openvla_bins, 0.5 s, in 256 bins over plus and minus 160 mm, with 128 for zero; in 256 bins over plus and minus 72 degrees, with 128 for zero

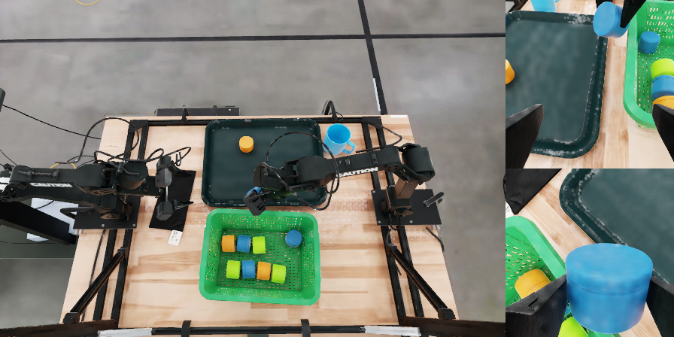R 17 83 933, -50 26 82, 66 -49 56, 51. L -191 62 897, 84 12 53, 13 90 -41, 80. Camera 1036, -1 -42 -91

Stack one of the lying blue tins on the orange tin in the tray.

125 51 182 147 125 112 121 128 128 128 128 128 128 255
